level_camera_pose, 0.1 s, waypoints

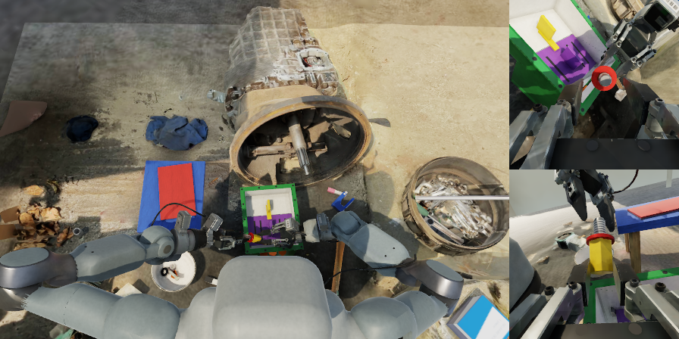R -1 1341 293, -98 17 -10, -8 16 98, 24. L -50 1306 294, 81 56 19, 55 -61 -57, 46. Camera 1583, -1 93 38, 100 1 0
R500835323402517490492516598024 L487827323581556519555439443046

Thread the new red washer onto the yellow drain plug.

R499835323402518490493515599000 L484822325581556519555440442046
